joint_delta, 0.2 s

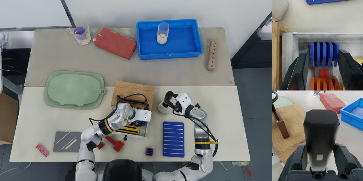R joints -34 -63 10 13 46 24 51, 372 -185 157, 61 70 -36, 75 -66 0, 34. L joints -68 15 -47 10 1 53 -74, 279 -68 74, -9 -51 -86, -99 17 0, 36. Camera 56 -44 1085, 35 1 -94, 1 -100 -1

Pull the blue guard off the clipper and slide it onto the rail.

R500500500500500500500466 L500508503501498495495464
